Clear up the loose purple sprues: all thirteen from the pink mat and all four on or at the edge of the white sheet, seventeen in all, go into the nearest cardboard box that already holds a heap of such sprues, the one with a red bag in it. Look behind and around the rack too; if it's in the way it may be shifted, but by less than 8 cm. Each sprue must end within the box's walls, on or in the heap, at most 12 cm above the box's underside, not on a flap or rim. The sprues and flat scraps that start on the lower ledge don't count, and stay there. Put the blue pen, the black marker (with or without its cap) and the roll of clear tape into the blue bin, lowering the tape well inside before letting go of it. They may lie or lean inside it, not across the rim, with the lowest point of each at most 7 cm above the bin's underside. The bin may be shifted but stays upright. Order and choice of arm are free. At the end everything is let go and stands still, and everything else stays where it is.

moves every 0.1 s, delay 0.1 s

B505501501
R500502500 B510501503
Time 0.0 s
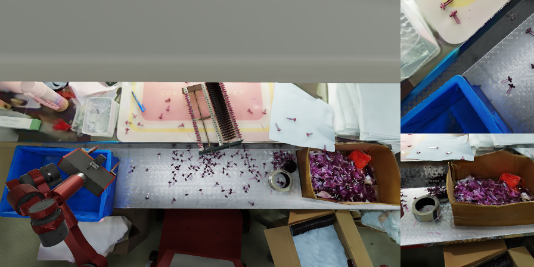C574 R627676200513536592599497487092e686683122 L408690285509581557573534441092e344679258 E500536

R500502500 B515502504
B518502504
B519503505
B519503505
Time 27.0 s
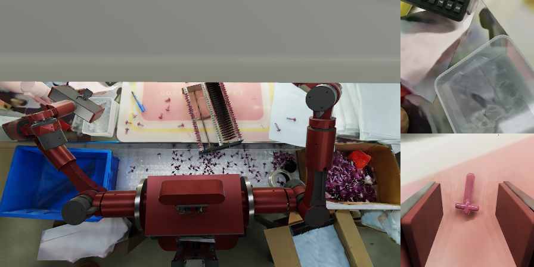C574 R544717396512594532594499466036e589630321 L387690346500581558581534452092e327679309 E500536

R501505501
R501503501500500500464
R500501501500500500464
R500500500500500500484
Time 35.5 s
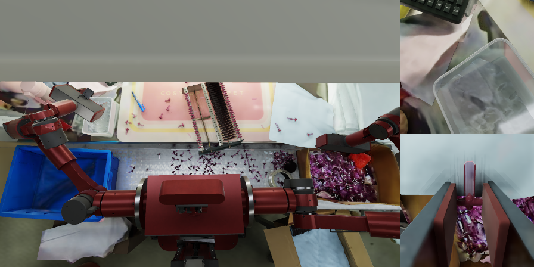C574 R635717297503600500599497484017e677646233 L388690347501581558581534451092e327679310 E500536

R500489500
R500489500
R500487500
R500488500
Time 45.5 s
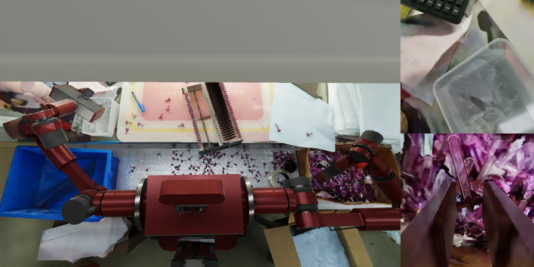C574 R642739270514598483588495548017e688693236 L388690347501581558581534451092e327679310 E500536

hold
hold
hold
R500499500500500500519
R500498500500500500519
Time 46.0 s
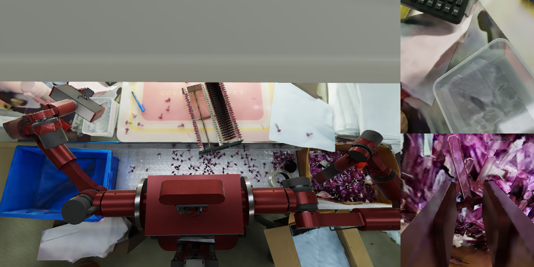C574 R642739270515597483588495548030e688693236 L388690347501581558581534451092e327679310 E500536

R500499500500500500506
hold
hold
hold
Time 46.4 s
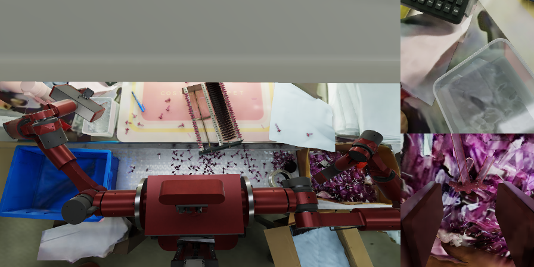C574 R642739270515597483587495548036e688691237 L388690347501581558581534451092e327679310 E500536

hold
R500492502500501500500e500493502
R497473508499505499500e500467511
R488453519498507499500e496437527
R474444528497506500500e489423544
R460447533496504501500e481428557
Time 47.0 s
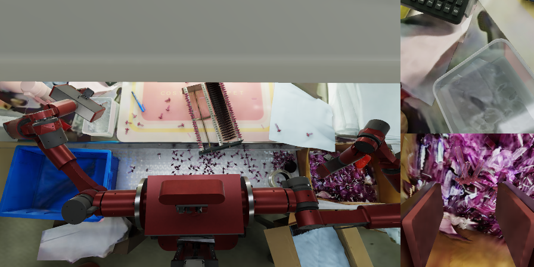C574 R638724276514597481591495541036e686675245 L388690347501581558581534451092e327679310 E500536

R456458530495501502500e477444559
R467476519496499501500e482468542
R487492507e492488518
R498499501
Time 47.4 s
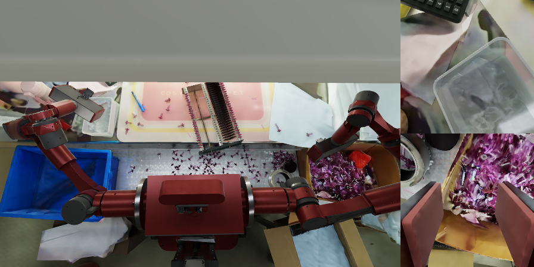C574 R623710287512596476592499540036e679654265 L387690346501581558581534452092e327679310 E500536

hold
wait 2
R493499511502501500500e496496508
R473498540508504500500e485485531
R448499568514505502500e472477556
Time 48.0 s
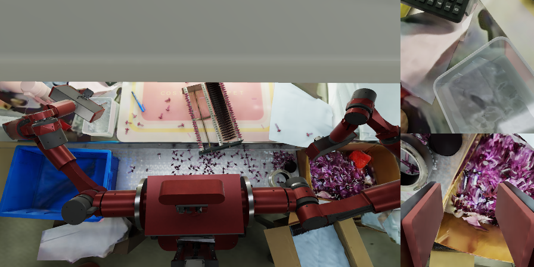C574 R620709291511597479593498538036e676653270 L388690347501581558581534452092e327679310 E500536

R429502577516504505500e462481568
R425504566514502507500e461489566
R444504541508500506500e471497545
R476502515502500503500e487500519
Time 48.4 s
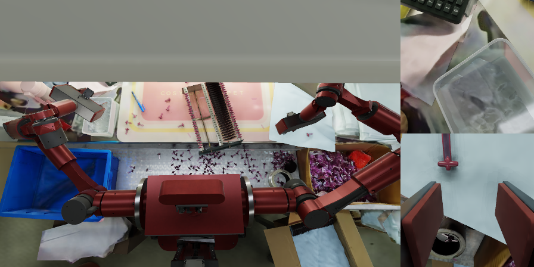C574 R591710319502600499595498532036e663646292 L388690347501581558581534452092e327679310 E500536

R496501503
hold
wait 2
R501504498500500500494
R503509497500500499493
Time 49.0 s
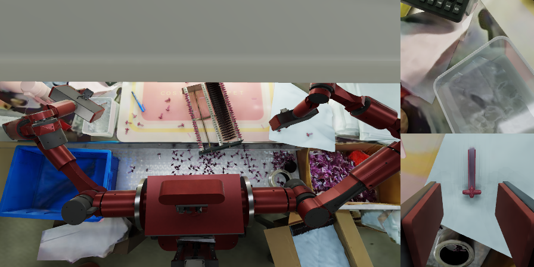C574 R587711321500600500595500532032e660647297 L387690346501581558581534452092e327679310 E500536

R503510497500500499494
R503509497
R502509498
R501510498
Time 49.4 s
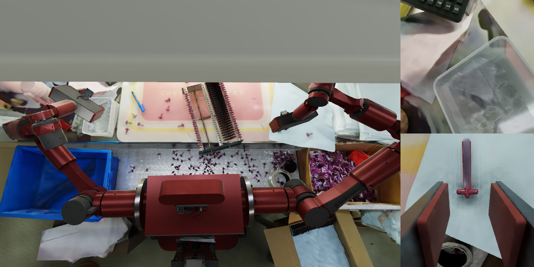C574 R589715320501600500595499532027e661648296 L387690346501581558581534452092e327679310 E500536

R501510499
R500510500
R500506500
R500503500
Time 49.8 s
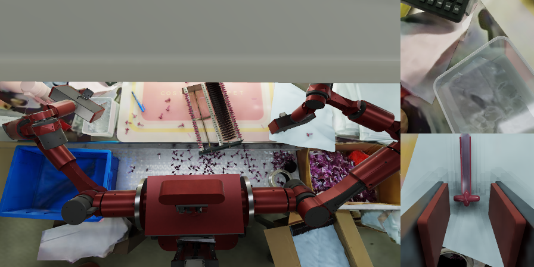C574 R589718320501600500595499531027e662649297 L387690346501581558581534452092e327679310 E500536

R500504500
R500503500500500500486
R500501500500500500486
hold
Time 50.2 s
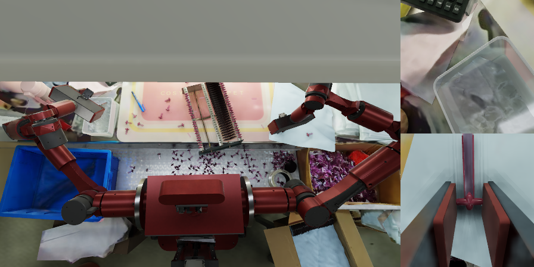C574 R589720320501600500595499532017e662650297 L387690346501581558581534452092e327679310 E500536

hold
hold
R500494500500500500490
R500488500
R500489499
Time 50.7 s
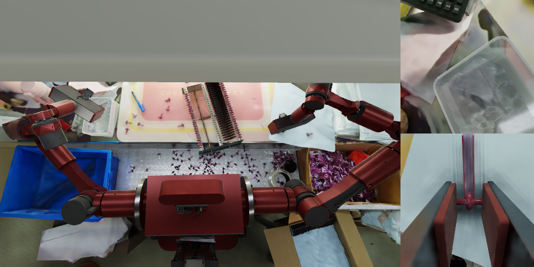C574 R589719320501600500595499531017e662649297 L387690346501581558581534452092e327679310 E500536

R500488500
R500486500
R500489500
R500495500
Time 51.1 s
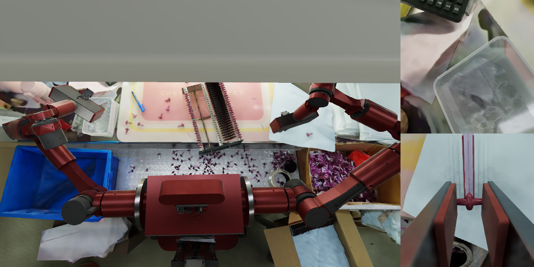C574 R589713320501600500595499531017e662647296 L387690346501581558581534452092e327679310 E500536

hold
hold
hold
R515499491499500497490e504498491
R550496466494500488490e514493469
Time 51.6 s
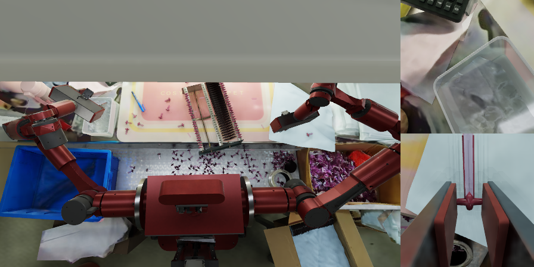C574 R591712319502600500595498531017e664646291 L387690346501581558581534452092e327679310 E500536

R581491438488501481490e522491447
R588486421484501480490e526496436
R574486423484501484490e523503441
R544491449489501491490e514505462
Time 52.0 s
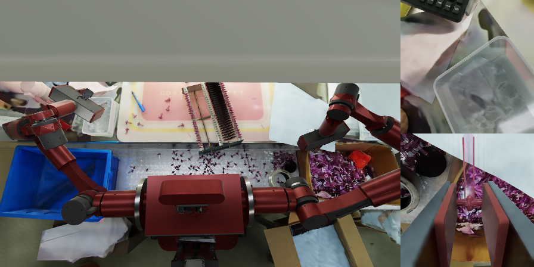C574 R623708293528594481592480533017e671644275 L387690346501581558581534452092e327679310 E500536

R516496481496500497490e505502485
R503499497
hold
hold
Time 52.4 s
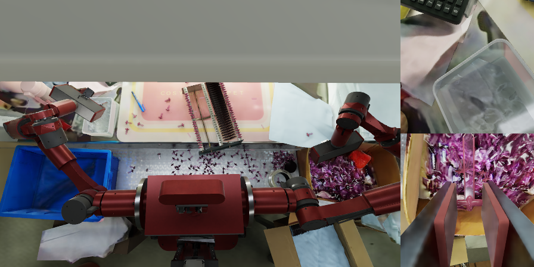C574 R631706283532591475591477534017e676648262 L388690347501581558581534451092e327679310 E500536

hold
R510505497503505498490e505506490
R534520489510517493490e518525465
R554539481518528489490e529552442
R555556477521532489490e529577437
R541564480521530492490e522590448
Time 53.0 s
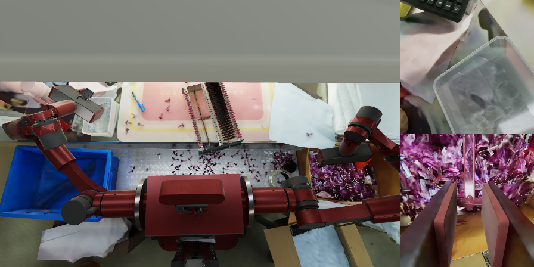C574 R647718278537591482593462500016e682661250 L387690346501581558581534452092e327679310 E500536

R523560489518524495490e511584467
R509540497511514498490e504557485
R501515500504504500490e501523497
R500503500
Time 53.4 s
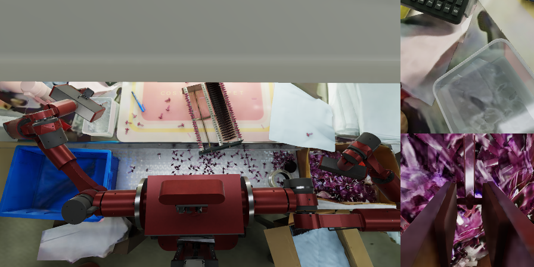C574 R657739273539592489585460464016e688689236 L388690347501581558581534451092e328679310 E500536

hold
hold
hold
hold
R500499500500500500520
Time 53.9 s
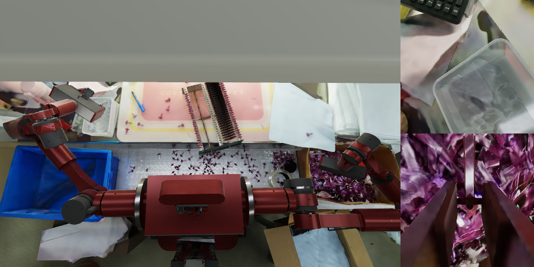C574 R657739273539592490585460464016e688690236 L388690347501581558581534451092e328679310 E500536

R500498500500500500520
R500499500500500499506
hold
hold
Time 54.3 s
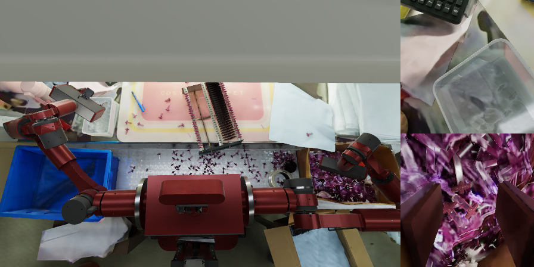C574 R657738273539591490584460464036e688689236 L388690347501581558581534451092e328679310 E500536

hold
hold
R499491502502502500500e500492501
R495467507507504498500e498467505
R488444512511505495500e493440511
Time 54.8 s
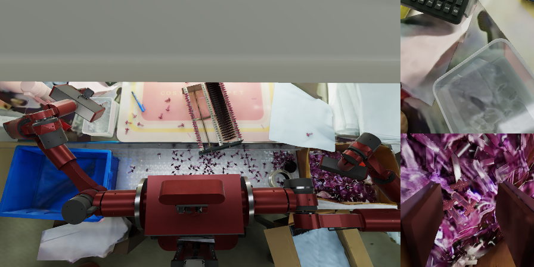C574 R657735274540591491583460461036e688685236 L388690347501581558581534451092e328679310 E500536

R480436512512505495500e487427515
R476443510510503495500e483433515
R481463505506501497500e486455512
R492486502e494483504
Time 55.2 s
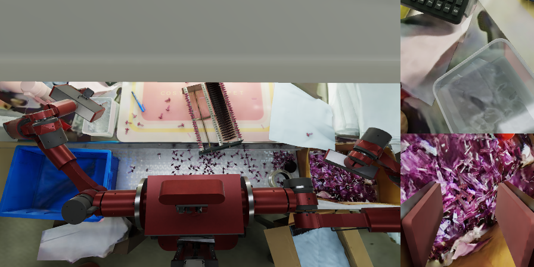C574 R647709278546589504578463450036e683660241 L388690347501581558581534451092e328679310 E500536

R498498501
R500500500
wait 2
R494499506501503502500e498494504
R479497524503511509500e494483515
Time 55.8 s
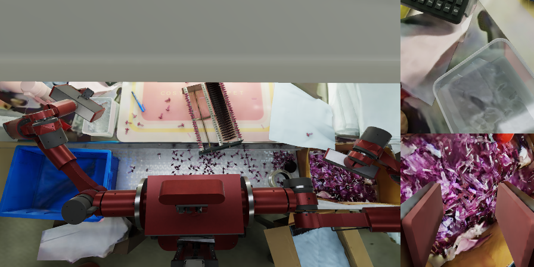C574 R646709279544590504577464447036e681654245 L388690347501581558581534451092e327679310 E500536

R462496546504519517500e489474529
R451498562505525520500e484471541
R450501570505527520500e482474547
R457504564503524516500e484482544
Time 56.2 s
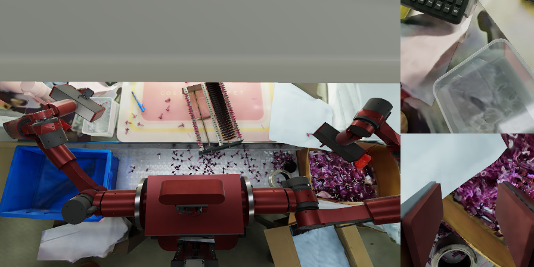C574 R626708304518598501560490420036e676646257 L388690347501581558581534451092e327679310 E500536

R473505542501516510500e489490531
R490503516500505504500e496497512
R498500503
hold
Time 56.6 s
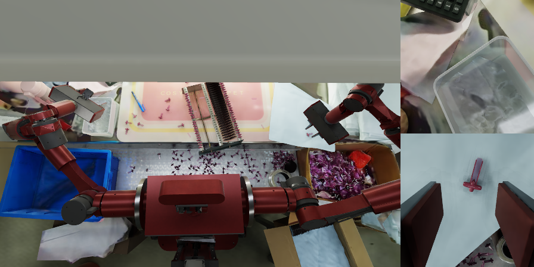C574 R619709315509600500549496413036e672642267 L387690346501581558581534452092e327679310 E500536

hold
hold
R501506499500501500492
R503511498500503500492
R503513497500503500500
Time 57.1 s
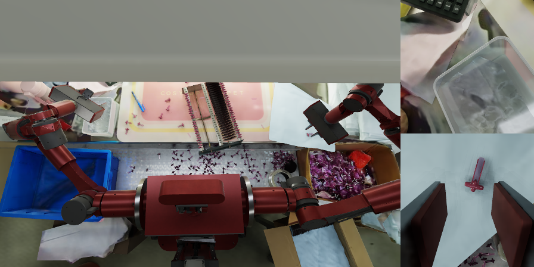C574 R619710315509600500548496413030e672642267 L387690346501581558581534452092e327679310 E500536

R502513498500503500500
R501507499
R501506499
R501509500
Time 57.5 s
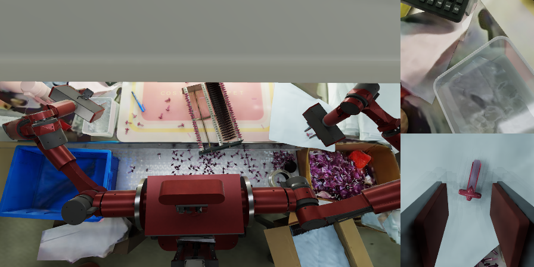C574 R620715315509600500545496411029e673644266 L387690346501581558581534452092e327679310 E500536

R501508500
R500506500
R500505500
R500503500500501500484
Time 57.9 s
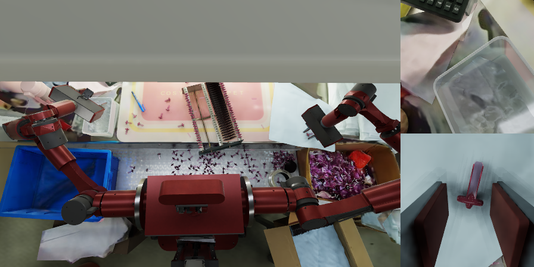C574 R620718315509600500545496411029e674645267 L387690346501581558581534452092e327679310 E500536

R500501500499501500484
R500500500500500500495
hold
hold
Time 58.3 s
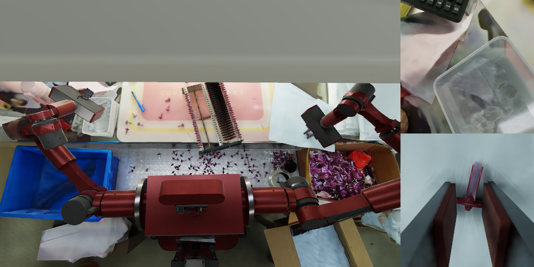C574 R620718315509600500545496411017e674645267 L387690346501581558581534452092e327679310 E500536

R500494500500500500490
R499488500
R499488500
R499488500
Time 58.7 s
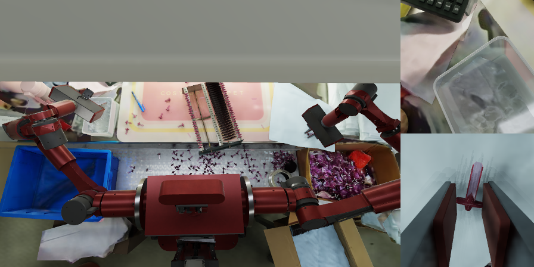C574 R620715314509600500545496411017e674644266 L387690346501581558581534452092e327679310 E500536

R499487500
R499489500
R500495500
hold
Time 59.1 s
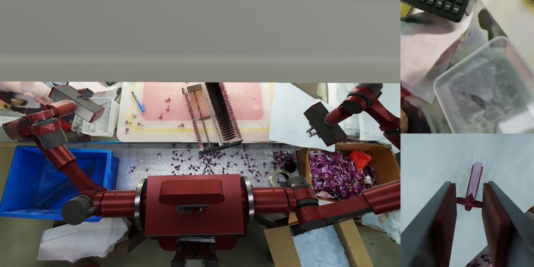C574 R619711314509600500545496411017e673643266 L387690346501581558581534452092e327679310 E500536

hold
hold
R503497491500497500490e504504493
R511492466499488501490e515518473
R519492440500478501490e525539453
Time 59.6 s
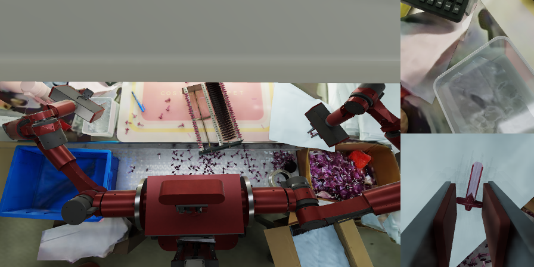C574 R621710311509600500549495413017e675646262 L387690346501581558581534452092e327679310 E500536

R524499429502472501490e529559446
R524509433503471500490e525570454
R520515449503475498490e516565470
R512513471503484498490e508543485
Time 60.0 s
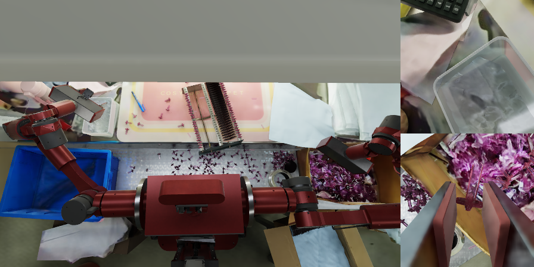C574 R632712280509599506582496444017e685668244 L388690347501581558581534452092e327679310 E500536

R504506490502494500490e503519494
hold
hold
hold
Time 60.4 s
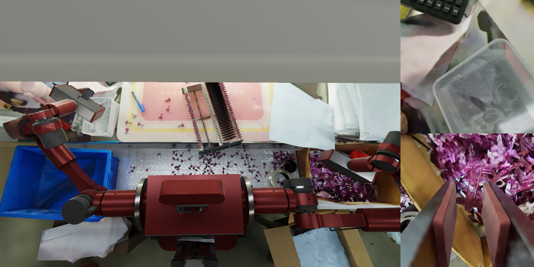C574 R633713277509599508585497448017e687679240 L388690347501581558581534451092e328679310 E500536

hold
R507515498494501502490e502514499
R520550488479502506490e504546493
R524577471467502509490e501566483
R516565466472502508490e498553480
R506528481488502504490e498524489
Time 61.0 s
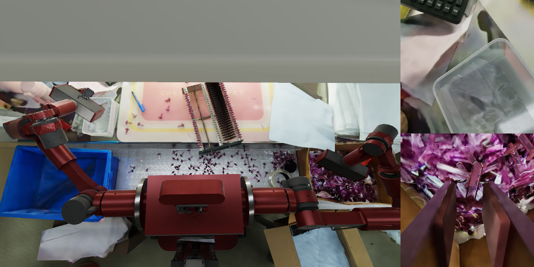C574 R641735270501597476586487450017e688693237 L388690347501581558581534451092e327679310 E500536

R500504497
hold
hold
hold
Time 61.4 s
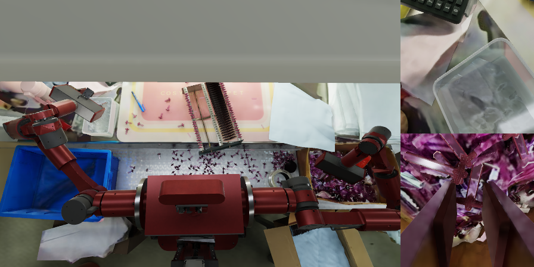C574 R642739267498595469585485450017e687699234 L388690347501581558581534451092e327679310 E500536

R500500500500500500519
R500499500500500500519
R500499500500500500506
hold
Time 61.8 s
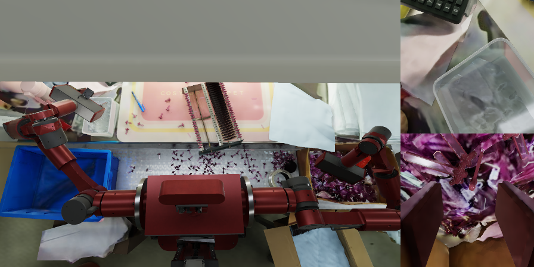C574 R642739267498595469585485450036e687699234 L388690347501581558581534451092e327679310 E500536

hold
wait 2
R499491506502497501500e501492504
R495469521509489503500e502473512
R486440536516479506500e502450521
